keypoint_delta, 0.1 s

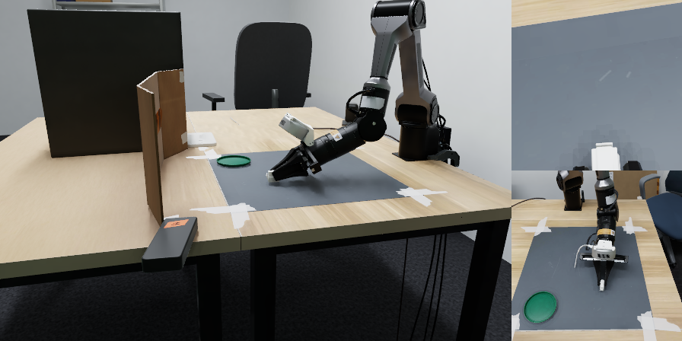R 49 275 824, -89 44 -13, -14 0 99, 12. Camera 300, 0 31 95, 100 0 0

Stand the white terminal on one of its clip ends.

R496477520513519497515522474
